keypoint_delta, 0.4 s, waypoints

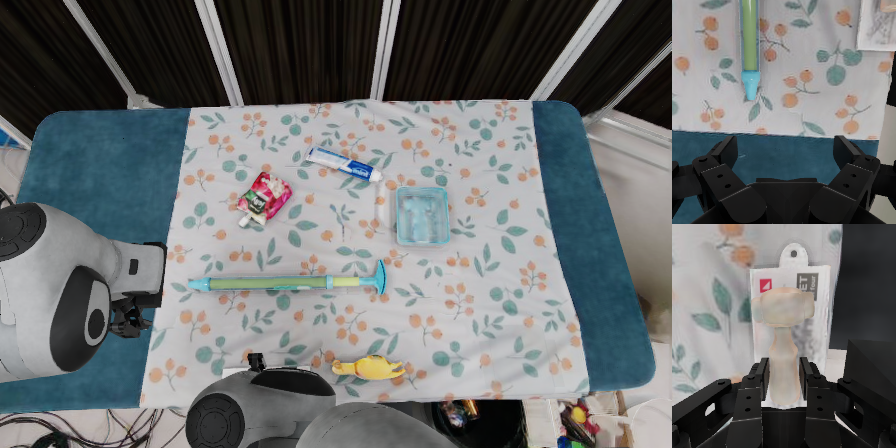R -129 826 -3, -1 99 12, 3 12 -99, 27. L -317 704 143, 0 100 0, 5 0 -100, 84. Camera 867, 1 93 37, 100 -2 0

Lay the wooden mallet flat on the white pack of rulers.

R498508497499496527501504485 L500500501499499504500500495
